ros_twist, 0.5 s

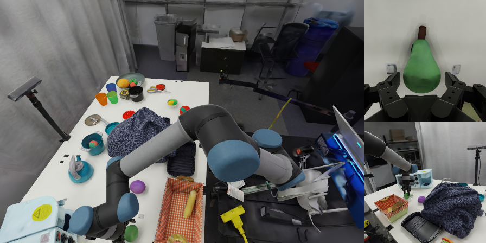R 557 387 45, -28 -10 -96, 0 -99 11, 73. Camera 316 527 910, 8 -68 -73, -99 -12 0

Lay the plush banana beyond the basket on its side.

twist: {linear: {x: -0.109, y: -0.129, z: 0.135}, angular: {x: 0.44, y: -0.10, z: 0.70}}
gripper: {position: 0.065}
